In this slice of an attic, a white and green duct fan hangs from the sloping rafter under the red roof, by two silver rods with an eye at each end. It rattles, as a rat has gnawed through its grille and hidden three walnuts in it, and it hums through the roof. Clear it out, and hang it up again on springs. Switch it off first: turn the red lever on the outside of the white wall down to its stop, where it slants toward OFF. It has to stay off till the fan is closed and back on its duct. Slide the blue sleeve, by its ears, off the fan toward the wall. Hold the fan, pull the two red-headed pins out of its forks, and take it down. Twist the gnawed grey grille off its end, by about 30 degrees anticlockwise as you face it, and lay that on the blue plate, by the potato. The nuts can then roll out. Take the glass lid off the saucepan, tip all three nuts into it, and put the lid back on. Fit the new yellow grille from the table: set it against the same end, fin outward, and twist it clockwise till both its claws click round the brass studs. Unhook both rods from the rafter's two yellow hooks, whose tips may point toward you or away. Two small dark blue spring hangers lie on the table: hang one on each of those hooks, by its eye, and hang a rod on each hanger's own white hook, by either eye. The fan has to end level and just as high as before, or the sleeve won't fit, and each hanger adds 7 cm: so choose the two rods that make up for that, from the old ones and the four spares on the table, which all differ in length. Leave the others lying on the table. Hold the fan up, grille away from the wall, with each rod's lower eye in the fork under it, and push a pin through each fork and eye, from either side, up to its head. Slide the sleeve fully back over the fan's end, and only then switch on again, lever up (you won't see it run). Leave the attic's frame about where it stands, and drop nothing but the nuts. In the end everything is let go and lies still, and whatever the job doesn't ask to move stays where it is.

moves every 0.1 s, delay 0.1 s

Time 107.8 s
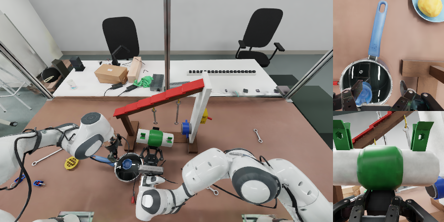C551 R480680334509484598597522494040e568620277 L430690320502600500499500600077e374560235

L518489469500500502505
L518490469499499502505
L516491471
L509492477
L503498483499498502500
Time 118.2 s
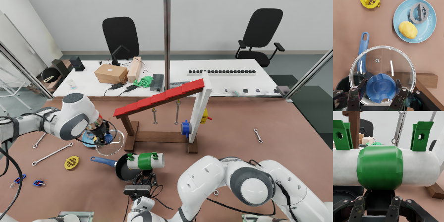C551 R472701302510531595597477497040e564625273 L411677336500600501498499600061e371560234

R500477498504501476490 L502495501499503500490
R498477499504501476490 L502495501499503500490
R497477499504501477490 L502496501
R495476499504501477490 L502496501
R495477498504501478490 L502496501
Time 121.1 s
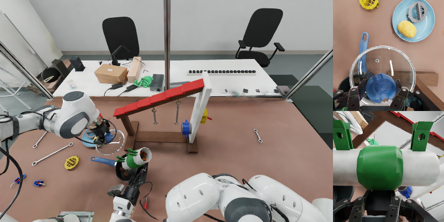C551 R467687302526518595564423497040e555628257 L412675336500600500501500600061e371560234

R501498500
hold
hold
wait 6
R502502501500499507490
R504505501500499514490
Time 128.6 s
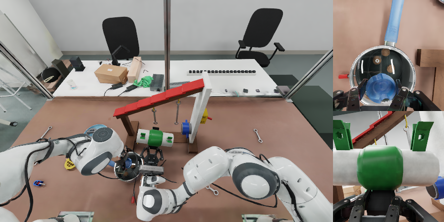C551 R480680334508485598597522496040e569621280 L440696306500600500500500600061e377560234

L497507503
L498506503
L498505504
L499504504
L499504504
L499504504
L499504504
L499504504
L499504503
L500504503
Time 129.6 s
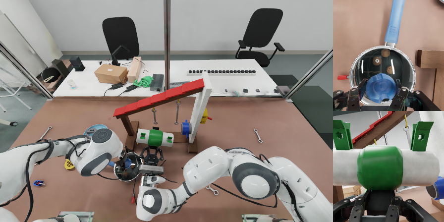C551 R480680334508485598597522496040e569621280 L440697306500600500500500600061e377560235

L500502503
L501501503
L501500503
L501499503
L501499502
L501499502
L501499502
L501499502
L501499502
L501499502
L501499503
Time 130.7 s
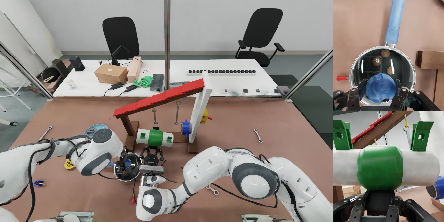C551 R480680334508485598597522495040e569621280 L439698306500600500500500600061e377560235

L500499503
L500499503
hold
L500503501
L500506500
L500508500
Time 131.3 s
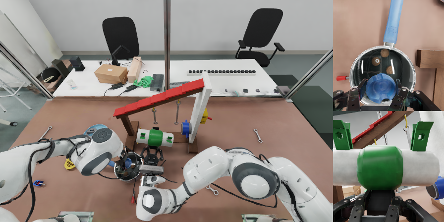C551 R480680334508485598597522495040e569621280 L440698307500600500501500600061e377560236

L500510500
L500508500
L499505500
L499503500
hold
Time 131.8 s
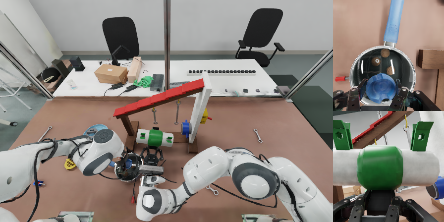C551 R480680334508485598597522495040e569621279 L440701307501600499501501600061e378560238

hold
hold
hold
hold
L498501501
L498501501
L498501501
L498501501
L498501501
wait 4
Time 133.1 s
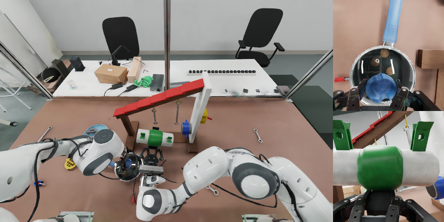C551 R480680334508485598597522495040e569621279 L440701307500600500501500600061e378560238

L499501499500499500522
L499501499500499500522
L499501499500499500522
L499501499500499500515
L500501498
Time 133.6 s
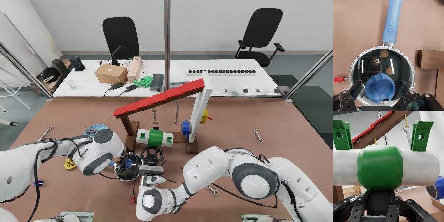C551 R480680334508485598597522495040e569621279 L440701308500600500501500600082e378560238

L500501498
L500501498
L500501498
L500501498
L500501498
L500501498
L500501498
L499486498
L499471499
L484468500500502499492
L469466501499504499492
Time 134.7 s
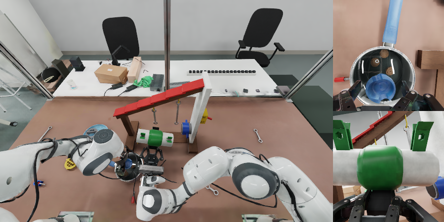C551 R480680334508485598597522495040e569621279 L439700307500600500501500600082e378560237

L459469502499505498493
L450476500499507497492
L447482497499507496492
L447486494498508496492
L463488492498506496500
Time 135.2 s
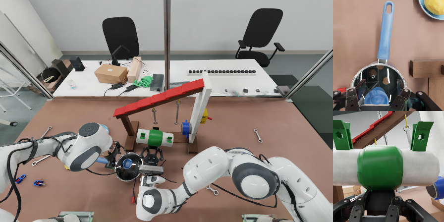C551 R480680334508485598597522495040e569621279 L425693312500600501506499600067e372560229

L464489492498506495491
L464490493498507495491
L457491494498508495492
L467491494498506495500
L465492494498506495492
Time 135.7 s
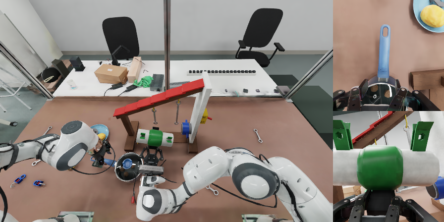C551 R480680334508485598597522495040e569621279 L410693313502600500512500599058e367560224

L463492494498507495492
L457494495498508495492
L467493494499507496500
L465495494499507496492
L463496494499508497492
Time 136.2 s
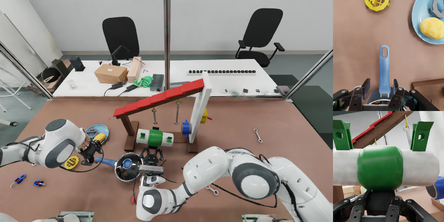C551 R480680334508485598597522495040e569621279 L397694314505600498517501599050e364560222

L456497496499509496493
L466496495499508497500
L465497496499508496493
L464499496499508496493
L458500497499509496493
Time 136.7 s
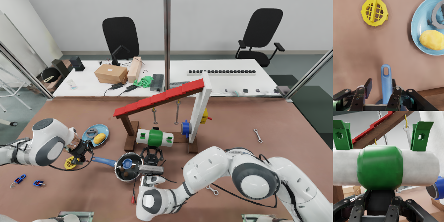C551 R480680334508485598597522495040e569621279 L383696316507600497524501597038e362560222

L467500496499507497500
L466503496499508497500
L465506497498509497500
L459509499498509497500
L467508500498507497500
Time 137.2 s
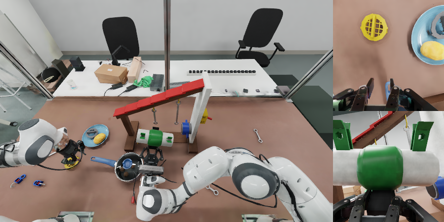C551 R480680334508485598597522495040e569621279 L370697316510599497530500595035e360560222

L464509503498507497494
L461511507499508498494
L455513509499509498494
L464511508499507498500
L463512508498507498500
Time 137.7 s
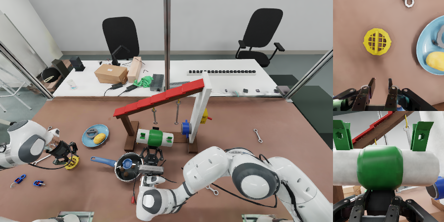C551 R480680334508485598597522495040e569621279 L356701316512599495536500593029e359560228

L462514509499508497500
L458516510499509497500
L458518510499508496500
L462518510499506496500
L468517510500505497500
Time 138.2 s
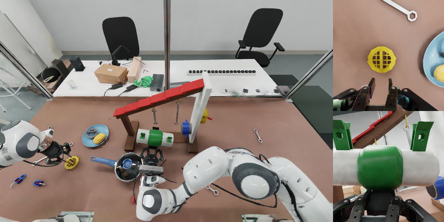C551 R480680334508485598597522495040e569621279 L342706317513599492544501590029e359560238

L476513510500504497500
L486513508500503497500
L494512507501503497500
L498512506501502497500
L500511506502502497500
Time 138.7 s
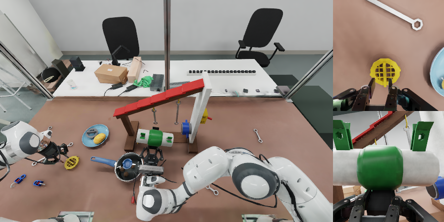C551 R480680334508485598597522495040e569621279 L335712318513599490547502588029e360562248

L501510506502501497500
L502509507502501497500
L503509507502501498500
L504508507501502498500
L504505507501502498500
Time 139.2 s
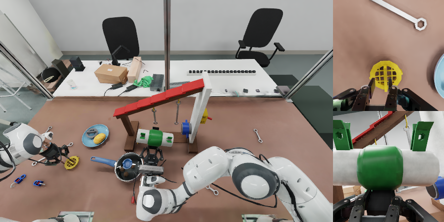C551 R480680334508485598597522495040e569621279 L334716318513599491547502588029e361563253

L504503507502502497500
L503501508502501497500
L503500508502501497500
L502499508502501498500
L502499508502501498500
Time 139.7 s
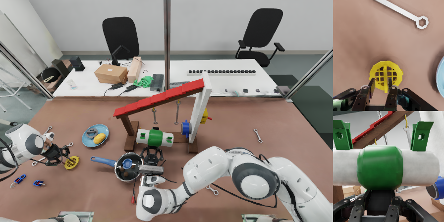C551 R480680334508485598597522495040e569621279 L334717317513599490547503588029e362563254

L502499508502501498500
L503499508502501497500
L503499508502501497500
L502499506
L502500505
L502500505
L502500505
L502500505
L502500505
L502500505
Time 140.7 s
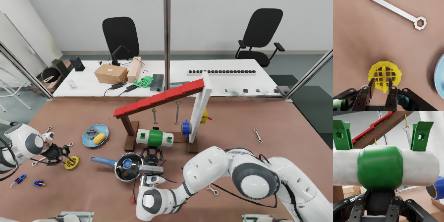C551 R480680334508485598597522495040e569621279 L335717318514599491547501588029e362563254

L502500504
L502500502
hold
hold
hold
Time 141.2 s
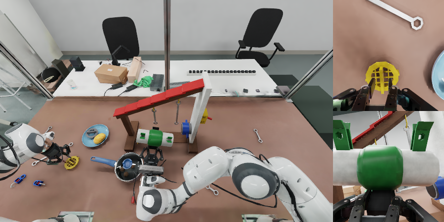C551 R480680334508485598597522495040e569621279 L335717320515599492548500588029e362564256

hold
hold
hold
hold
hold
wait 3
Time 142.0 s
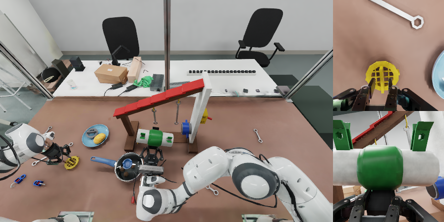C551 R480680334508485598597522495040e569621279 L335717319515598491548500588029e362564256

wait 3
L501502499500498500500
L502506498500497500500
L502509497500496500500
L502513496500497501500
L501513495
L501514495
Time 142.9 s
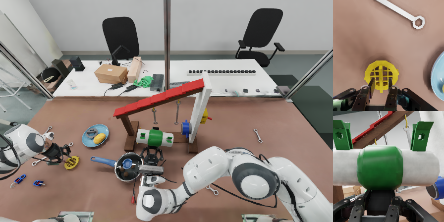C551 R480680334508485598597522495040e569621279 L336718319518598492545499589029e362564256

L500515496
L500515497
L500516497
L500517497
L499516497
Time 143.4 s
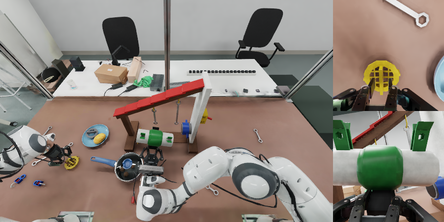C551 R480680334508485598597522495040e569621279 L337720319518598492544499590029e363565259

L499513497
L498510497
L497508498
L497507498
L497506499
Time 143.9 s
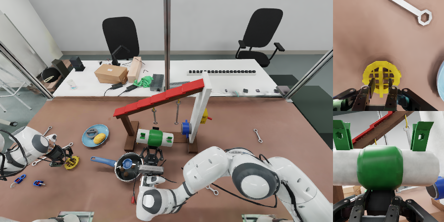C551 R480680334508485598597522495040e569621279 L337722318518598492544500590029e364566261

L497507498
L497507498
L497507498
L497507498
L497507498
L498506497
L499504497
L499502498
hold
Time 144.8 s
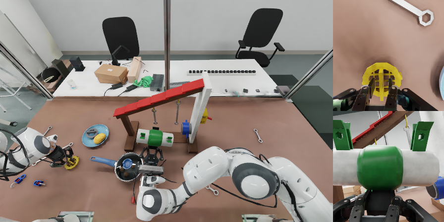C551 R480680334508485598597522495040e569621279 L337724318516598492545500589029e364566262

hold
hold
L499499500500500500472
L500499500500500500472
L500499500500500500473
L500499500500500500490
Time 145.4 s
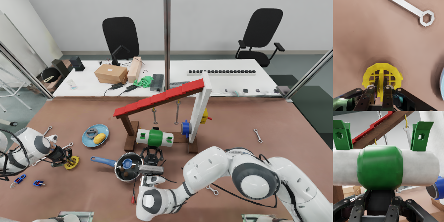C551 R480680334508485598597522495040e569621279 L336724318515598492545500590009e364566262

L500499500500500500493
L500499500500500500493
L500499500500500500493
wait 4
L500492500
L500486500
L500481500
L500477500
L501479499
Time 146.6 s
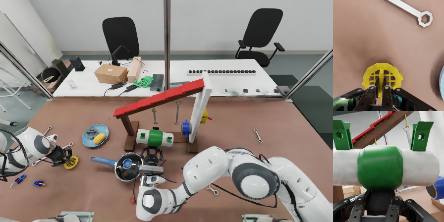C551 R480680334508485598597522495040e569621279 L336723319514599492546501589007e364566262

L503483497
L504487495
L504491493
L504492492
L504492493
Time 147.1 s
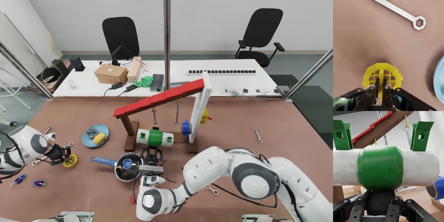C551 R480680334508485598597522495040e569621279 L336720320514599493546499589007e363565259

L503492493
L503492494
L503492494
L503492494
L503492494
L503492494
L503492495
L504493497
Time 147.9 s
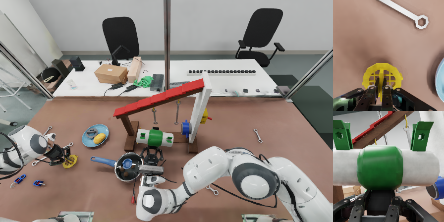C551 R480680334508485598597522495040e569621279 L336720319515599492545501589007e363564258

L504496498
L503498499
L502500499
hold
hold
